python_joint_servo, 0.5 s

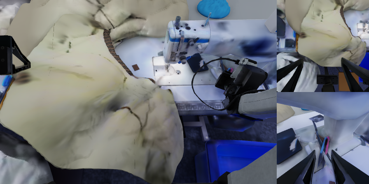R joints -20 109 38 44 3 5, 425 -397 42, 81 -36 -46, -43 -90 -5, 41. L joints 13 77 99 -85 5 10, 272 278 311, 48 1 -88, 2 -100 0, 98. Camera 62 -7 546, 50 -1 -87, -2 -100 0
right.servo_j([-0.356, 1.908, 0.657, 0.770, 0.059, 0.086])
right.gripper.move(0.041)
left.servo_j([0.232, 1.338, 1.732, -1.475, 0.094, 0.183])
left.gripper.move(0.098)

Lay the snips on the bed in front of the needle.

right.servo_j([-0.372, 2.011, 0.708, 0.825, 0.045, 0.077])
right.gripper.move(0.042)
